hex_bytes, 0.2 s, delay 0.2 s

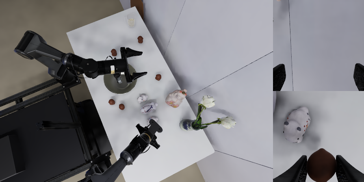R 84 856 -42, 32 93 17, 69 -11 -71, 36. L 23 577 261, 95 23 21, -21 -1 98, 87. Camera 953, 0 97 23, 100 0 0

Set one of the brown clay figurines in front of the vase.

8BB91C8797F184D8C6FFF8008008008008008001D6
